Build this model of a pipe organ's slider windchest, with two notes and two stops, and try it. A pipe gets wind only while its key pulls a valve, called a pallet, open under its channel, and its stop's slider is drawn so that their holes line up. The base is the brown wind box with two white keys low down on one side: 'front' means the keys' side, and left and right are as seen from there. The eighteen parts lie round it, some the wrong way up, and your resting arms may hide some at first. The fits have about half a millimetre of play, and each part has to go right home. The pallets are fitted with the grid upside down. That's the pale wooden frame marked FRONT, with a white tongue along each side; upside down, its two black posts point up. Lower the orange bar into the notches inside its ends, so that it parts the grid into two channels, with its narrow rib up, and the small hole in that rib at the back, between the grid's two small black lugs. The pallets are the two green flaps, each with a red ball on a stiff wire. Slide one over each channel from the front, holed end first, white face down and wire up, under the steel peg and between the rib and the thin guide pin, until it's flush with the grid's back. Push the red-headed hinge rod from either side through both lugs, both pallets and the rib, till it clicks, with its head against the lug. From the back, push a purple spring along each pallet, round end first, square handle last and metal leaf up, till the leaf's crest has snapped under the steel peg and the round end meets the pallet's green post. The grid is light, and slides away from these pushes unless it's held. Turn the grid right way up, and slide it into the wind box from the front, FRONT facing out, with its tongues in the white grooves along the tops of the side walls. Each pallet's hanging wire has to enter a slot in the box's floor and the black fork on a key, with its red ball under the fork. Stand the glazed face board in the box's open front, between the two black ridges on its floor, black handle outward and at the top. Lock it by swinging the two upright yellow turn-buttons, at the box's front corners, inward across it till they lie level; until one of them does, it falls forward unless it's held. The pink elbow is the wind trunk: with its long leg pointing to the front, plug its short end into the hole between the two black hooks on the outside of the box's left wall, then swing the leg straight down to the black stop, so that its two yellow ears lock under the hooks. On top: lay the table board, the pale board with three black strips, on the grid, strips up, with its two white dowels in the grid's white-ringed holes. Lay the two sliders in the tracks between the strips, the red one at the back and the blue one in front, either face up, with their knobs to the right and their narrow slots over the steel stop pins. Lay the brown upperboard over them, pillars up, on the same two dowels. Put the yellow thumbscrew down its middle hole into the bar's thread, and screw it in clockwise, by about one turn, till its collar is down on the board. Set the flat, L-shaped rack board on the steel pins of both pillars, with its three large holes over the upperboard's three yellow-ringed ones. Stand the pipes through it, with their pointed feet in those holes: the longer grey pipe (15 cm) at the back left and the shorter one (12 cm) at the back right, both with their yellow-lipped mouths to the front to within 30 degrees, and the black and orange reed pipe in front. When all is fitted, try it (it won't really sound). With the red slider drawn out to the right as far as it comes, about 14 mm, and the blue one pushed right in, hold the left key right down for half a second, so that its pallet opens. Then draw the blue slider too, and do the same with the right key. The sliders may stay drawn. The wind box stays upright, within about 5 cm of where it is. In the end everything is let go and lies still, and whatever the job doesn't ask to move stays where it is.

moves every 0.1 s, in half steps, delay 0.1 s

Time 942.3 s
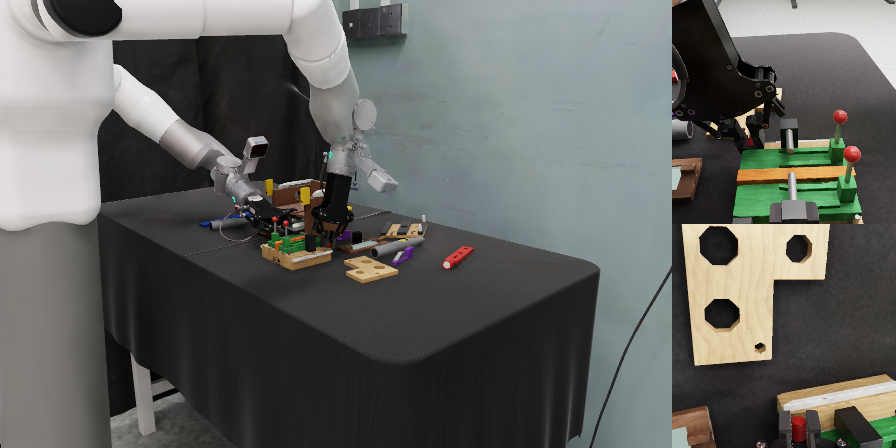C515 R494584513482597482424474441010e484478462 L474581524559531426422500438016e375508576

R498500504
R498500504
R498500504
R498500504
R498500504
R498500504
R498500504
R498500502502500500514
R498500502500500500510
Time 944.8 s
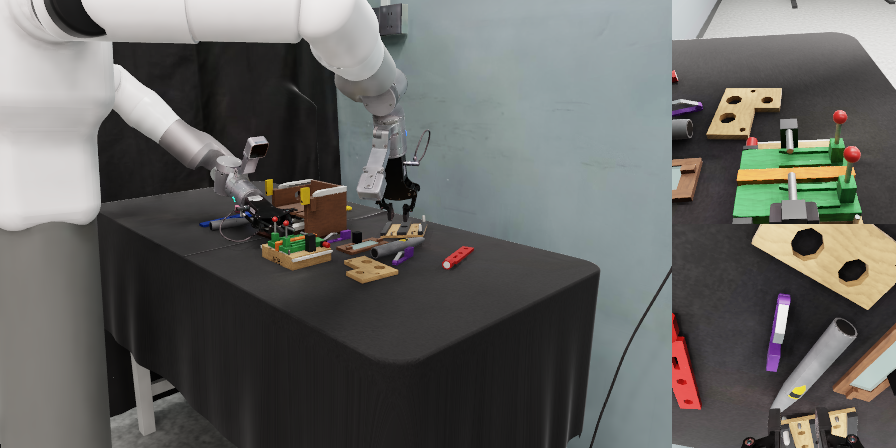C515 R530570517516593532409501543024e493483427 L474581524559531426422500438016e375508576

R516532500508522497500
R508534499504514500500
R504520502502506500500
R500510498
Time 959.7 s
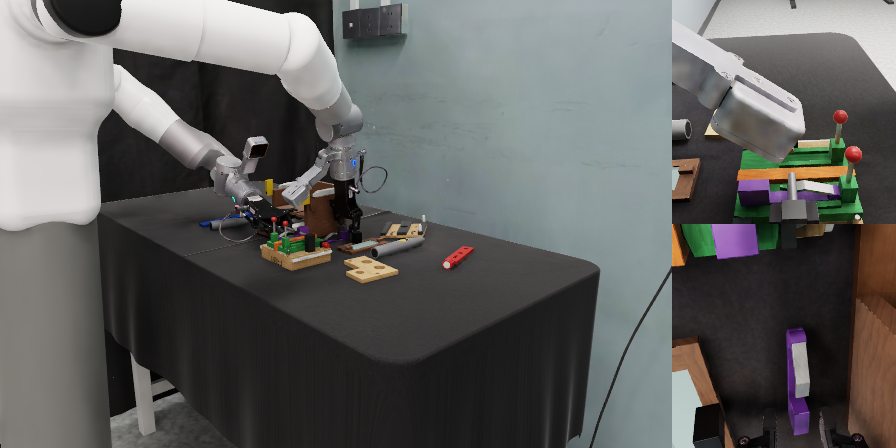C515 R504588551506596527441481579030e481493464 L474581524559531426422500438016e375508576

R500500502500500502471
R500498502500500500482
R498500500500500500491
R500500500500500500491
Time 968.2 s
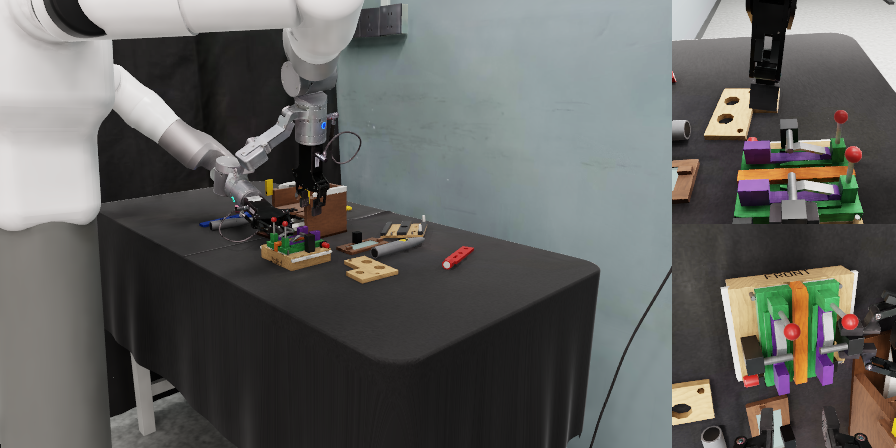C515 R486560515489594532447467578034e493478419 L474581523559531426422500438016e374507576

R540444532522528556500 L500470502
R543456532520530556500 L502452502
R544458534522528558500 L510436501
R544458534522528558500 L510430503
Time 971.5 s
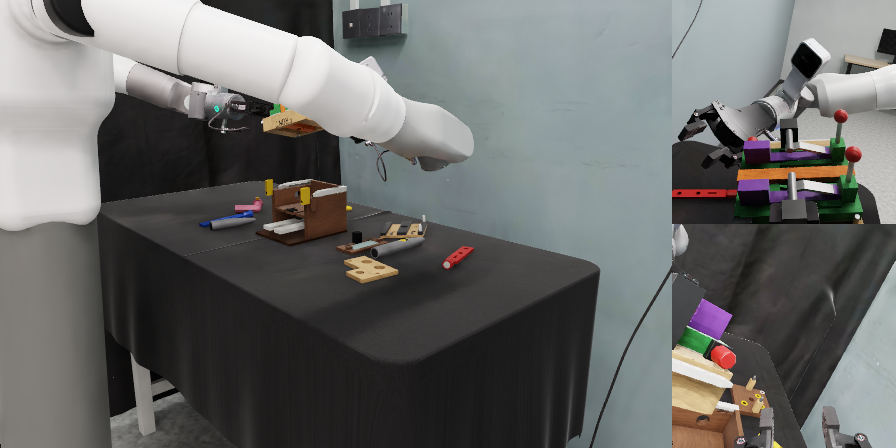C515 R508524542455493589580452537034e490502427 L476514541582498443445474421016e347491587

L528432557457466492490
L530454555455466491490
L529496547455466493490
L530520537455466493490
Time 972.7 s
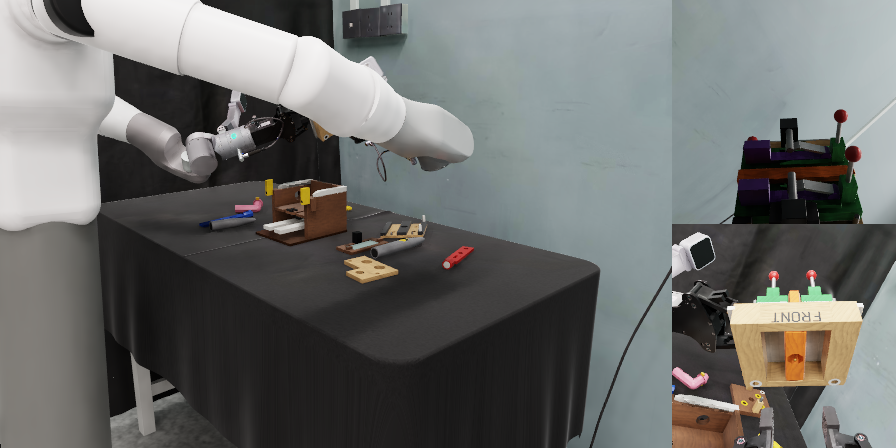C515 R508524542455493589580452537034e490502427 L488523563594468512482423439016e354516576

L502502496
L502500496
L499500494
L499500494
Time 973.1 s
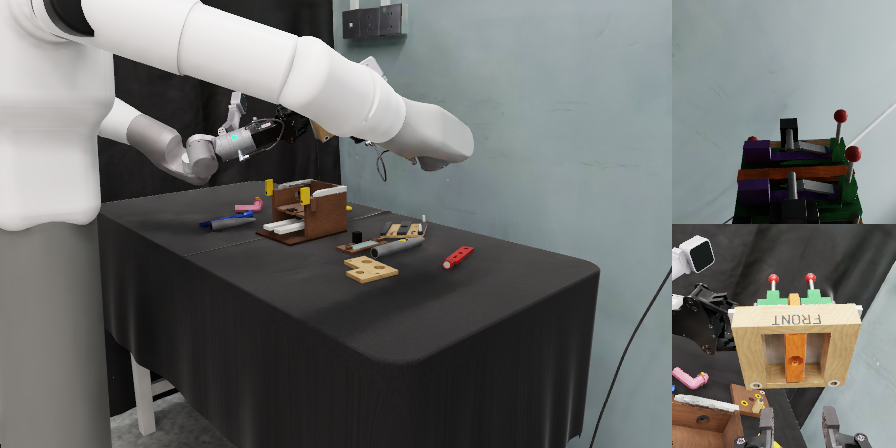C515 R508524542455493589580452537034e490502427 L488523563594468513482423439016e354517576

L500500496
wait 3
R492500517
R484500536
R475496553
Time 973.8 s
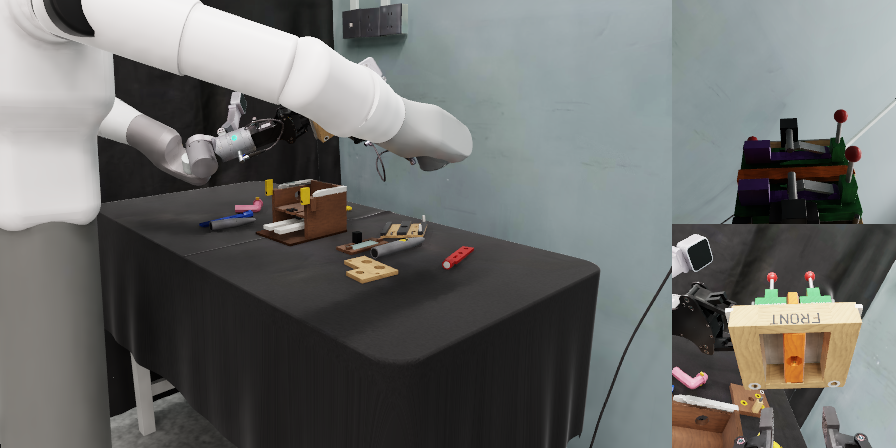C515 R507525545455494589580453537034e490503429 L488523563594468512481423439016e354517576

R476494557
R482494538
R485496532
R487496533
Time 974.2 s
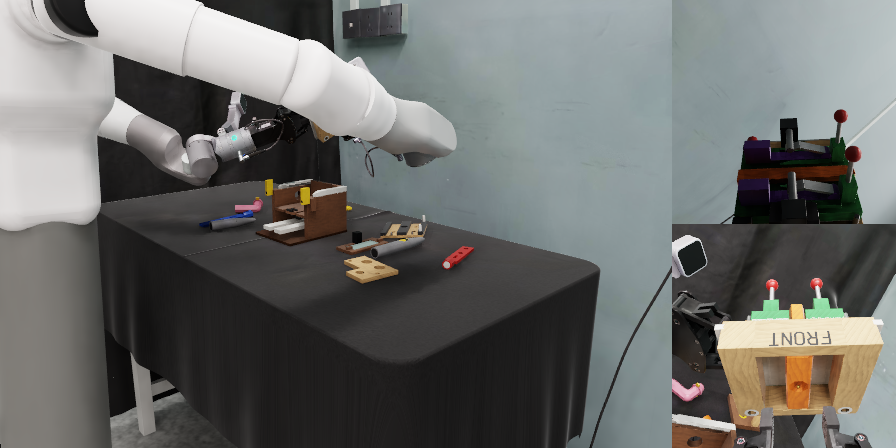C515 R503524553456494589580453536034e489503434 L488523563594468512481423439016e354517576

R485494534
R494496519
R496496517
R494498517
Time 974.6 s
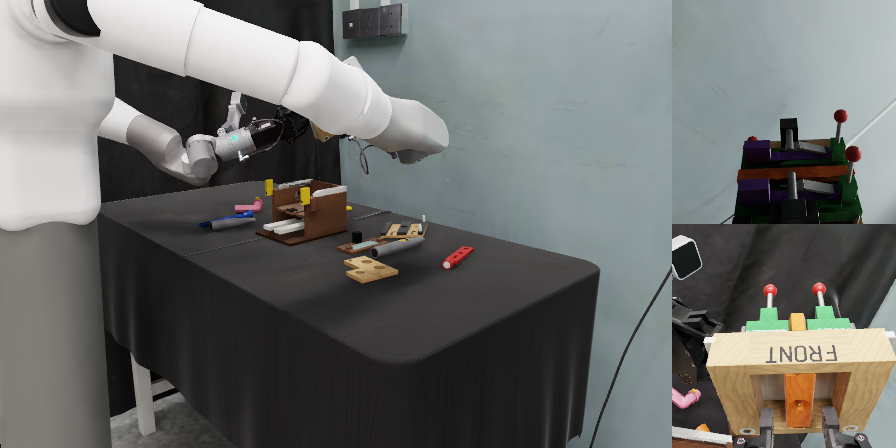C515 R501524557455494589580453537034e489503437 L488523563594468512482423439016e354517576

R492496517
R495496513
R497496512
R495496515
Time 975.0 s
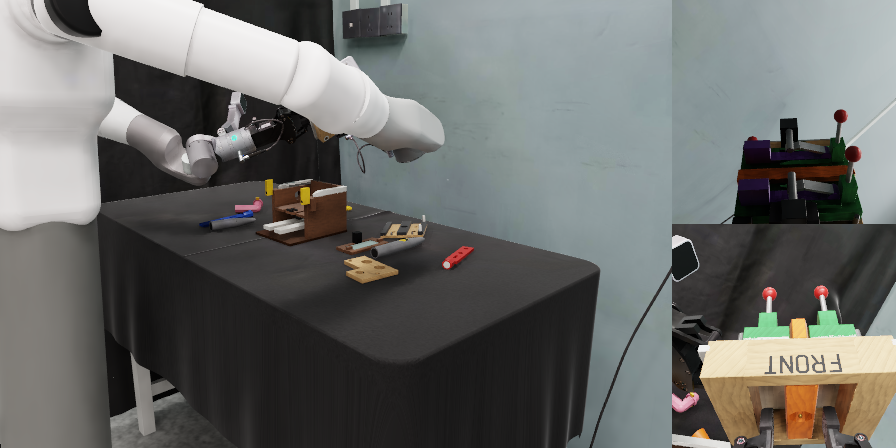C515 R499524560455493589580453537034e488503439 L488523563594468512482423439016e354517576

R494498517
R497498512
R501498506500500500467
R502498502500500500467
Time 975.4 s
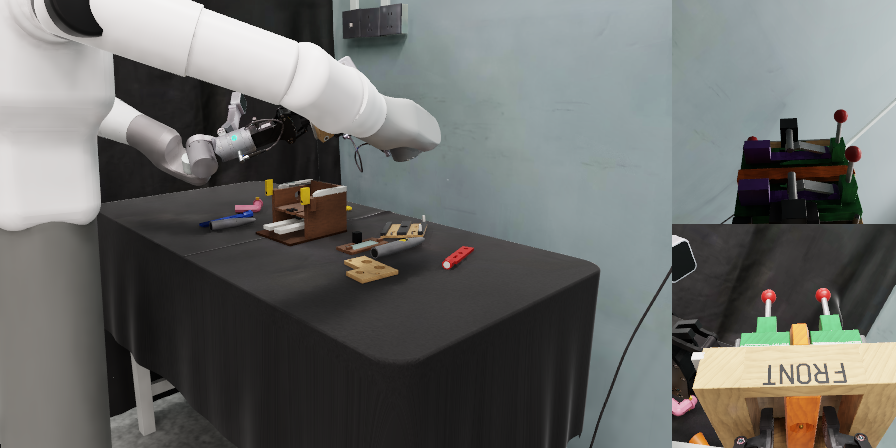C515 R498524562455494589580453537022e488503441 L488523563594468512481423439016e354517576

R500496502500500500479
R500496502500500500481
R500496500502500500481
R500498500502500500481
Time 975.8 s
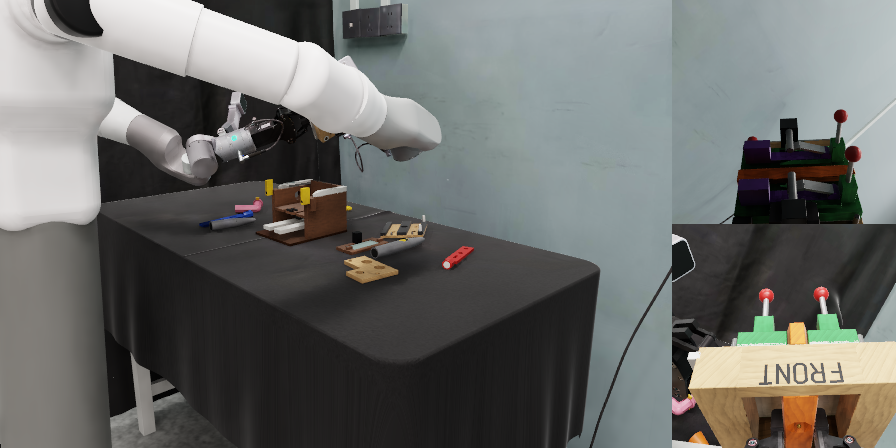C515 R498524562455494589580453537020e488503441 L488523563594468512481423439016e354517576

hold
hold
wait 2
L500500500500500500514
R500502500 L500500500500500500512
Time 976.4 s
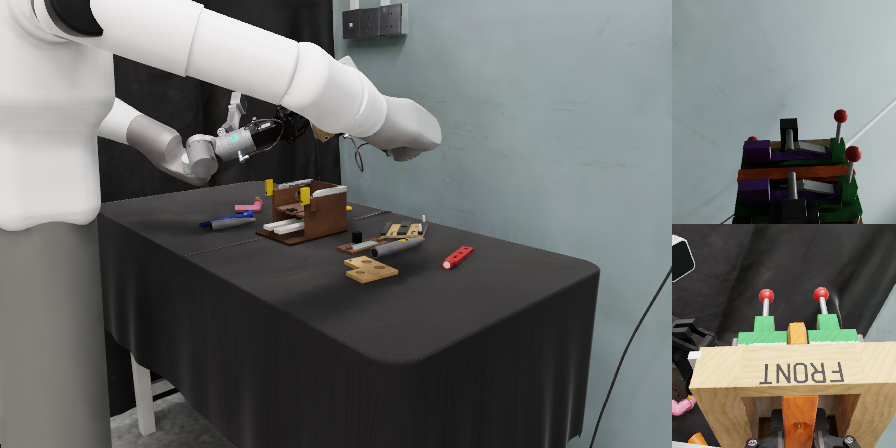C515 R499524562455493589580452537020e488503441 L488523563594468512481423439017e354517576

L500500500500500500510
hold
hold
hold
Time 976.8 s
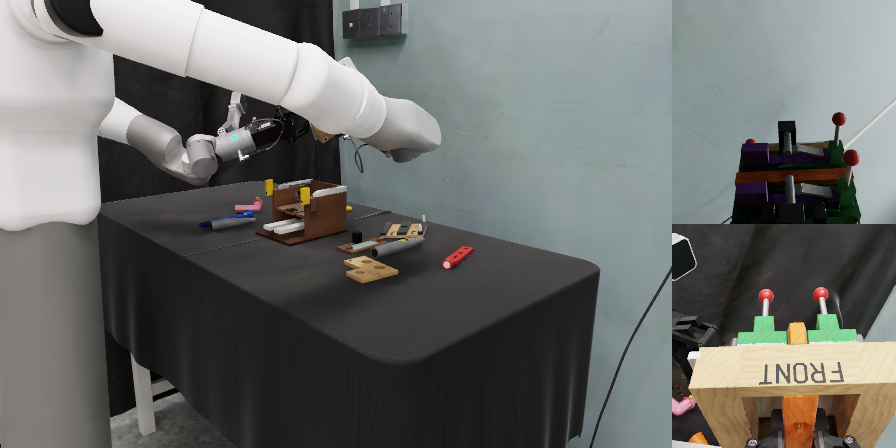C515 R498524562455493589580453537020e488503441 L488523563594468512481423439027e353517576

L484506498
L467512495
L447524493
L435528493
R492500499497498492490 L439530494504504504500
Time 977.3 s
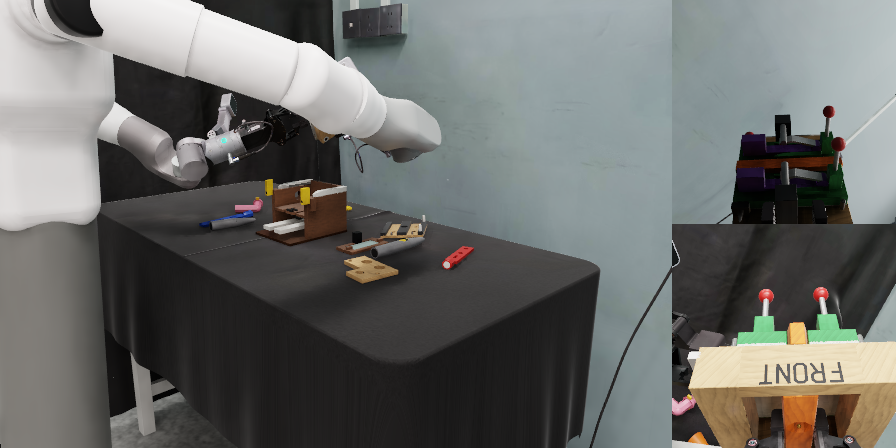C515 R498524562455493589580453537020e488502441 L479525562594467512481423439027e348516577

R483502496494494483490 L449528495509506505500
R475498491489488467490 L458530502515508507500
R473496489483486455490 L460534506519512508500
R469488489483482450490 L466540518525516509500
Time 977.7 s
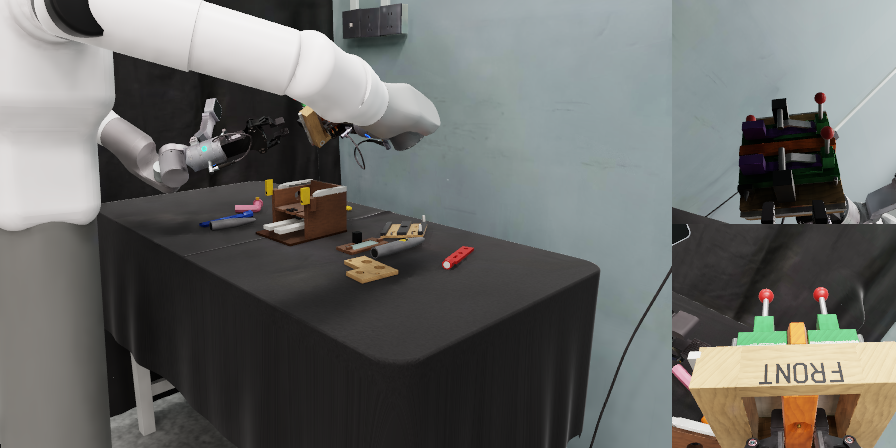C515 R493526561449511585565440547020e490496439 L470531560595469502479428433027e340513578

R465486488482480446490 L468542525529518509500
R462492486480482446490 L469550535535520512500
R462492486482482446490 L470560541542524514500
R460500484482480446490 L467568552548528515500e493482507
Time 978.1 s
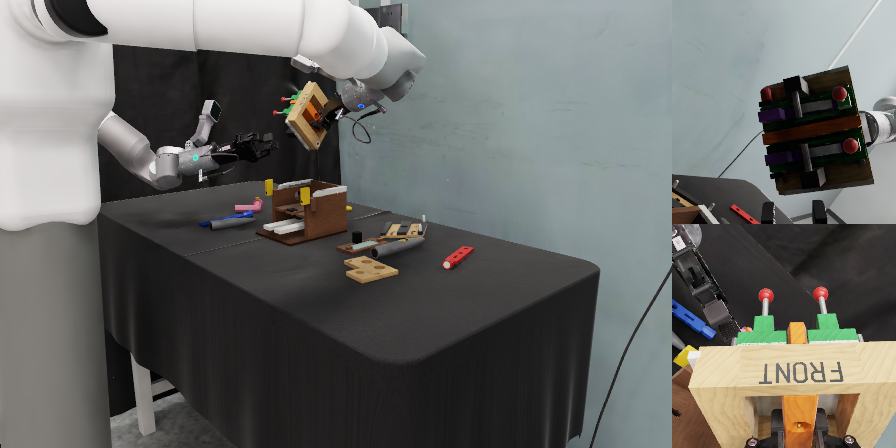C515 R485526558449544574531429564020e492483437 L463540564595479479470445422027e337508580

R458506484480480446490 L463574554552530517500e503486506
R456518480480480444490 L462574560554530517500
R452522481480478444490e495460511 L462572556554532517500
R450532481480478446490e494468519 L463568550552530515500
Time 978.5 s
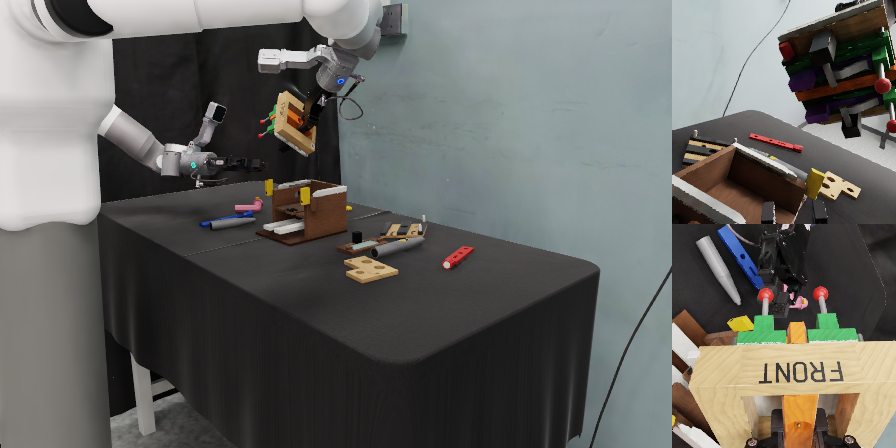C515 R477530554463572558493435576020e492473438 L455556573588503452454472415027e339505582

R448534483483480448490 L461566546550528515500
R450548481480480446490 L466556538542524514500
R450558479480478444490 L471546533533520511500
R454566481481478448490 L478534524523514506500
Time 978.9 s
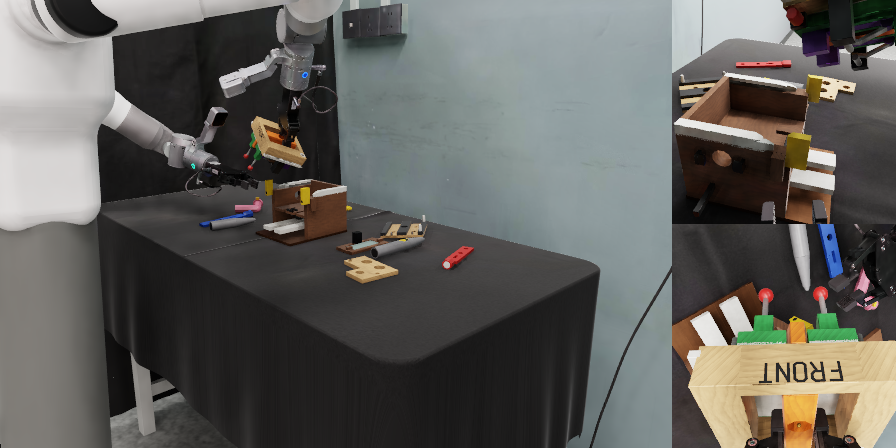C515 R468540550488589543461456581020e489466446 L447568580576527441440493420027e344503583

R458568484481480452490 L482526520515510505500
R469570489483484453490 L489516509508504503500
R473570493484484457490 L498506504
R490564501486484463490
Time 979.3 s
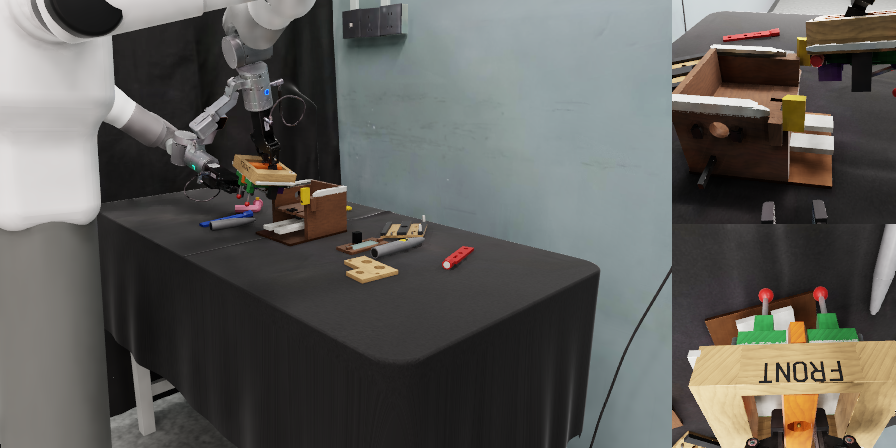C515 R462552548511594533442479579020e484464457 L445571582573533440437497422027e346503583

R501560510487486467490 L498502502
R513544513491492475490 L496502502
R514530515494496483490e483524532
R515512509497500490490e495518513
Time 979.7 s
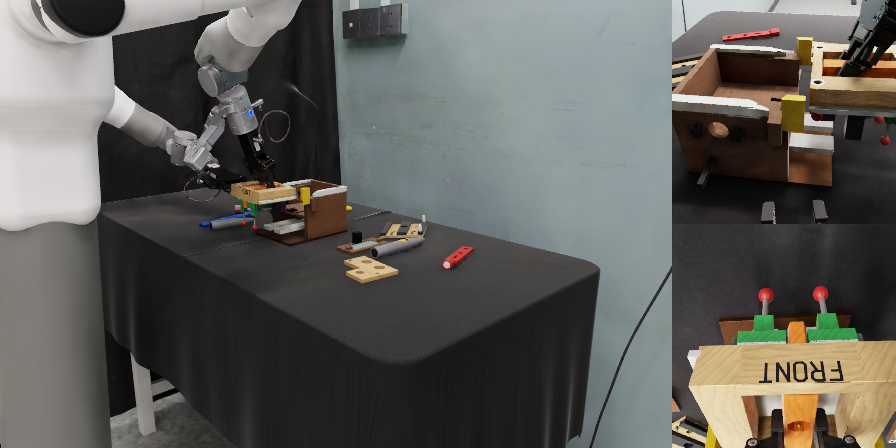C515 R462562550528592527433498575020e477465469 L445571582573533440437497422027e346503583

R502506504
R502500502
R504500502
R504500502
R504500502
hold
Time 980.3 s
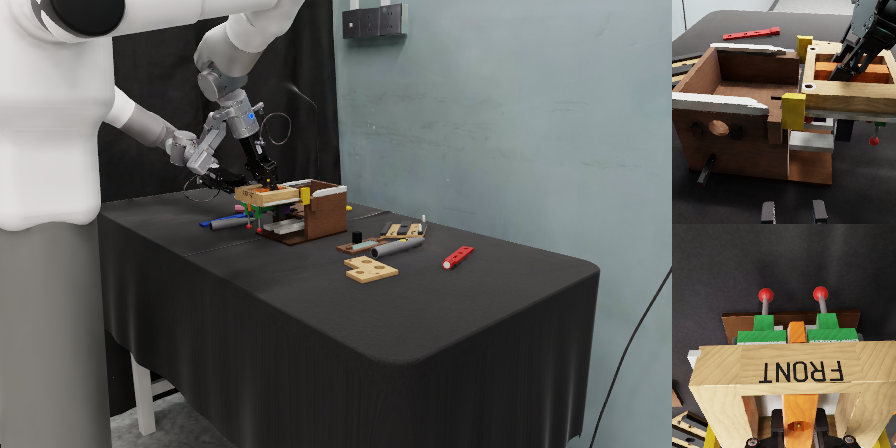C515 R463563550530592526433500575020e476467470 L445571583573533440437497422027e346503583

hold
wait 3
R504496504
R509494505
R513496511
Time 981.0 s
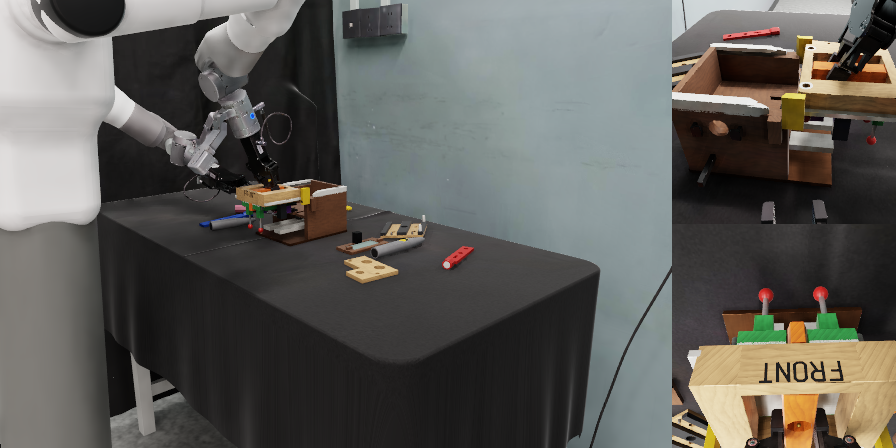C515 R464563551530592526434501575020e476467470 L445571583573533440437497422027e346503583

R516496514
R514498517
R514500515
R516500514
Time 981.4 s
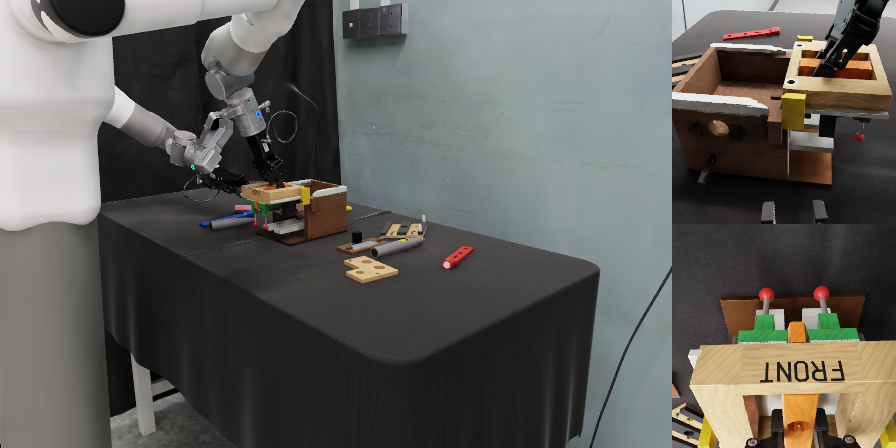C515 R467563553530592526434501575020e476468471 L445571583573533440437497422027e346503583

R516500514
R516500514
R516502514e502516500
R518502516e502520502
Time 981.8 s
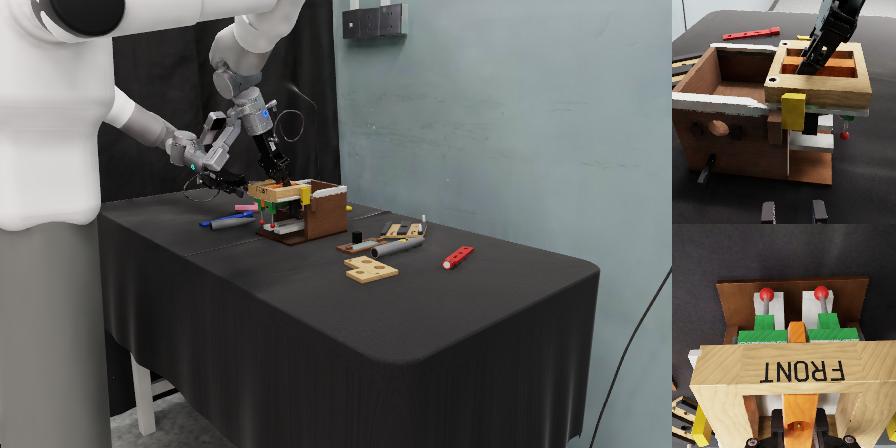C515 R470562556530592526433501575020e476469472 L445571583573533440437497422027e346503583

R518502518
R520500518
R516500516
R513500513
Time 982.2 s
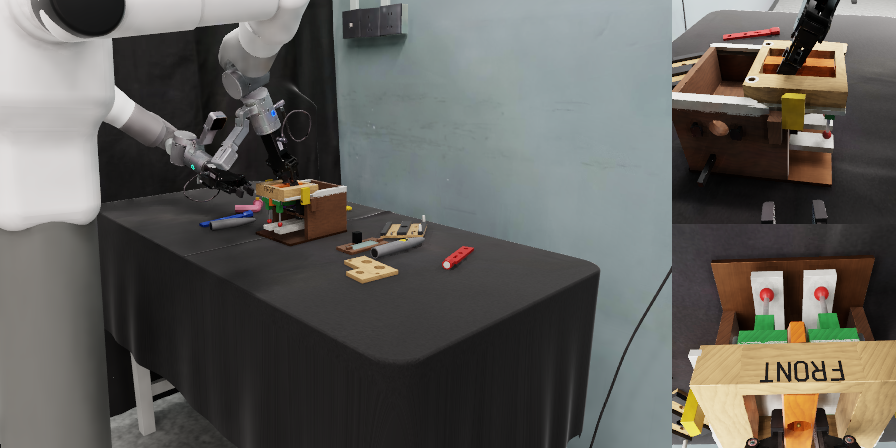C515 R474563560530592526434501575020e475471473 L445571583573533440437497422027e346503583

R507500507
R507502507
R509502509e502516500
R509500509e504518500
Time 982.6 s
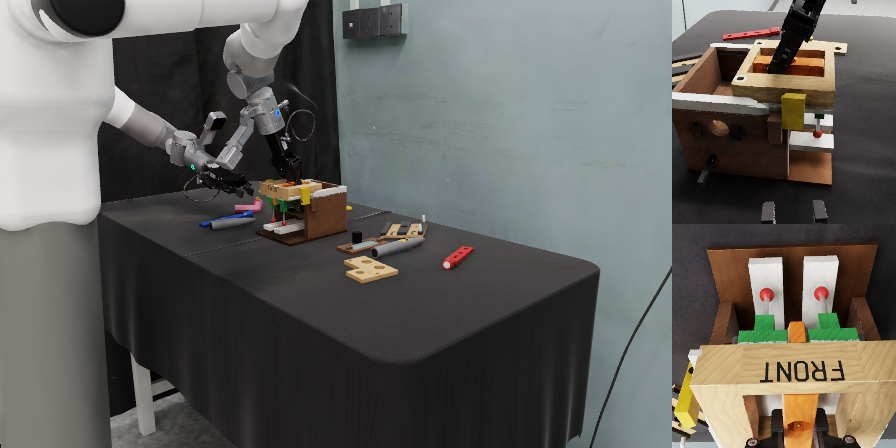C515 R476563562531591526433501575020e475472473 L445571583573533440437497422027e346503583

R507500509
R507500505
hold
hold
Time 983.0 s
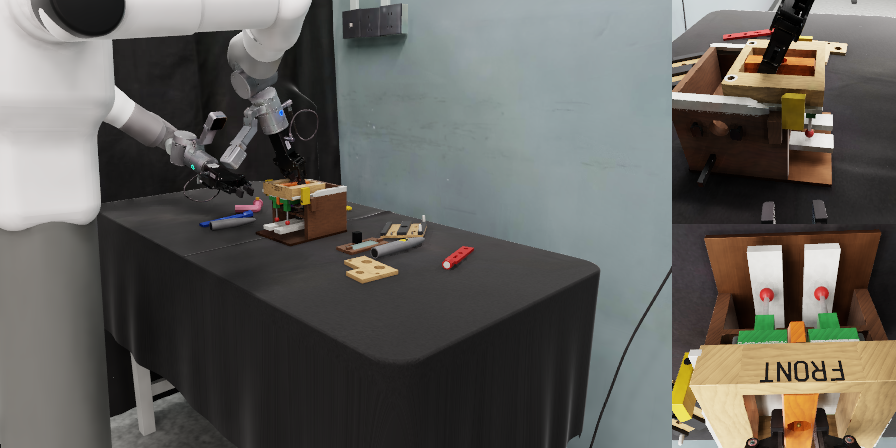C515 R477563563530592526434501575020e475474473 L445571583573533440437497422027e346503583

hold
R502500504
R507500507
R509500509
R511500509
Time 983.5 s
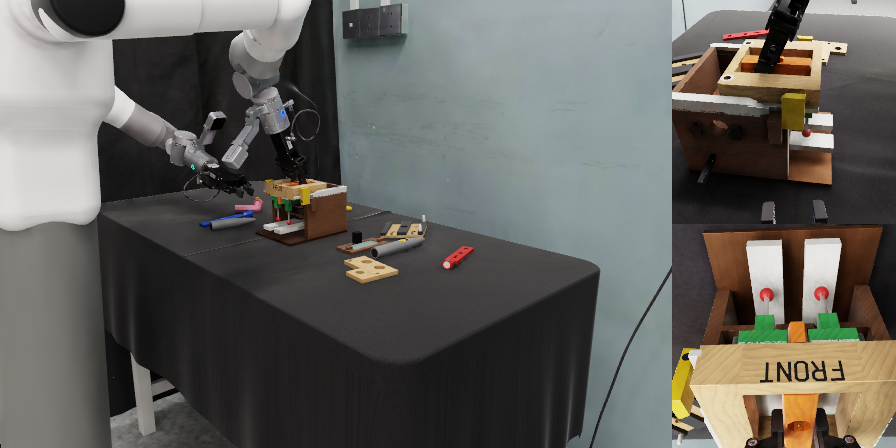C515 R478563563530592526434500575020e475475474 L445571583573533440437497422027e346503583

R511500509
R511500511
R511500511
R509500509e500516502
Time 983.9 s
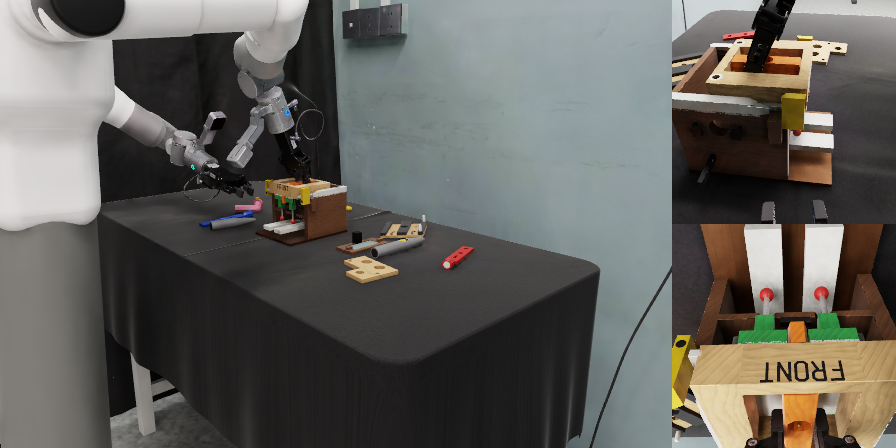C515 R480563565530592526434500575020e474475475 L445571583573533440437497422027e346503583

R509500509e500518500
R509502509
R511500509
R511500509
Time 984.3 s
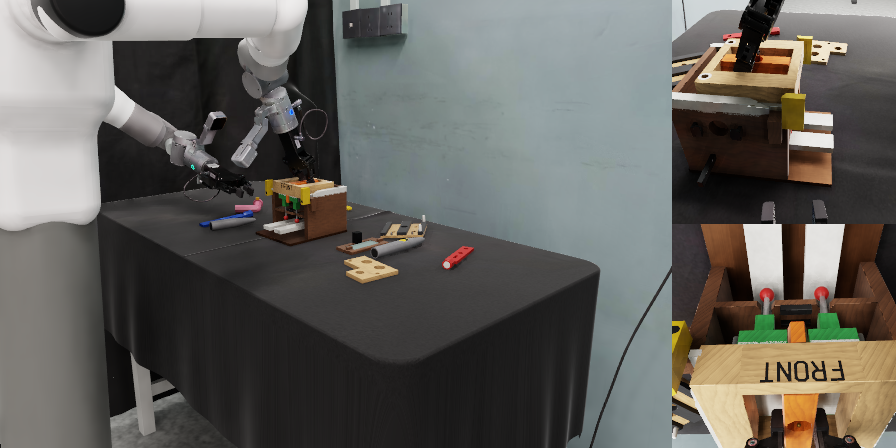C515 R483563567530592526434500575020e473478476 L445571583573533440437497422027e346503583

R511500511
R511500511
R509500507
R507500507e500514500
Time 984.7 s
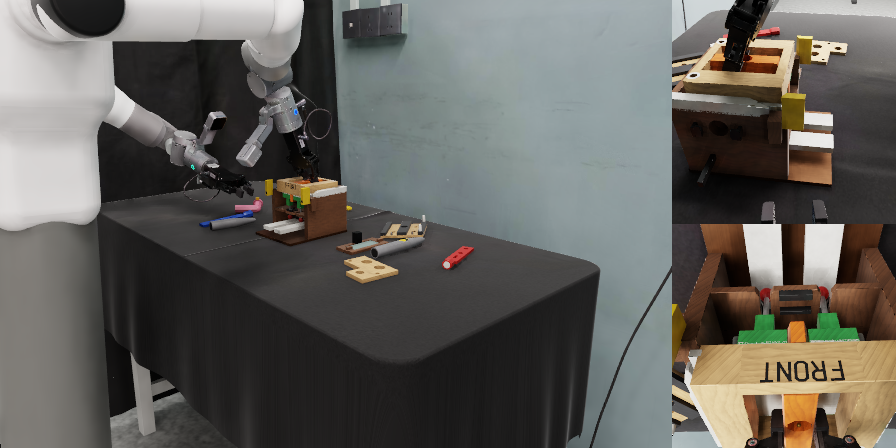C515 R484563569530592526434500575020e472479477 L445571583573533440437497422027e346503583

R507500507e500516500
R507500507
R504500504
hold
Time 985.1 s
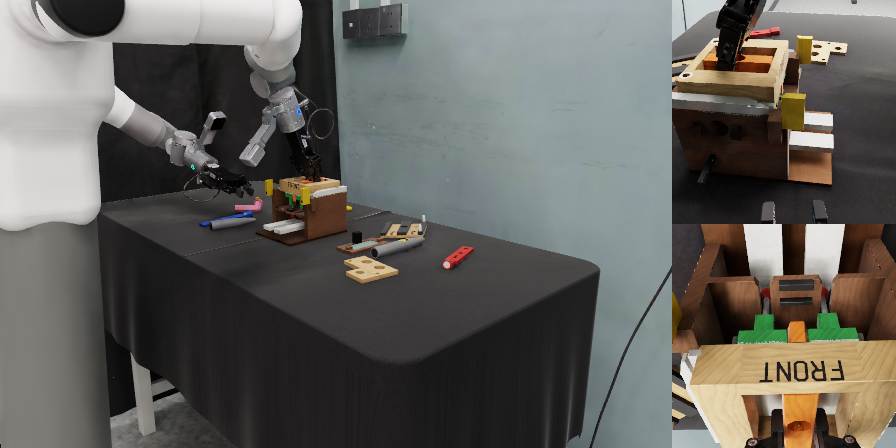C515 R486563570530592526433501574020e472481477 L445571583573533440437497422027e346503583

R500500500
hold
hold
hold
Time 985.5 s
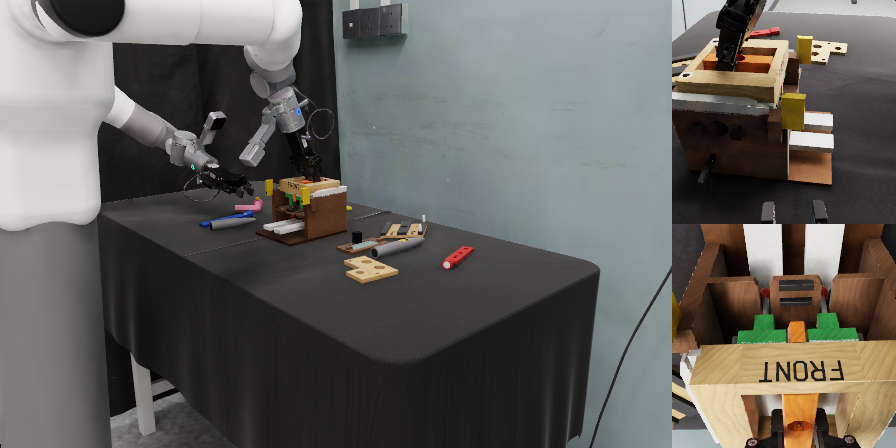C515 R486563570530592526433501575020e472481477 L445571583573533440437497422027e346503583

R500500500500500500514
R500500500500500500510
R500500500500500500508
hold
hold
